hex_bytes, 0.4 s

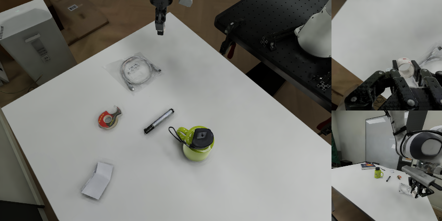R -18 583 635, -3 100 -1, -10 -2 -100, 30. Camera 691, 0 89 45, 100 0 0

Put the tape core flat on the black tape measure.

8017FC80E7FB7F77EDFF9
